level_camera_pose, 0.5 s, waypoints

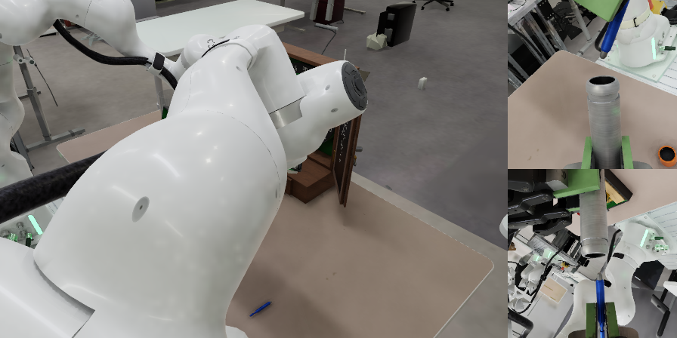R -79 413 678, -63 57 53, -23 51 -83, 5. L -44 505 731, 2 47 -88, -96 24 11, 22. Camera 720, 0 58 82, 100 0 0
R480603420437557553477551417005 L489626433502547412404524511022

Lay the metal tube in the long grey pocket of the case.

R484604420416531544477553418000 L489626433502547412404524511000
